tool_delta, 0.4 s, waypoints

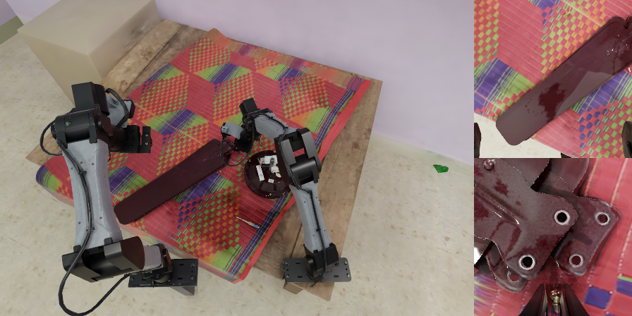R -22 908 617, -43 89 12, 27 0 96, 12. L -302 598 427, -1 88 48, 100 1 0, 98. Camera 923, -2 85 53, 100 2 0

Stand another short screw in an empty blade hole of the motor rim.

R500500500500500500488 L500500500500500500500
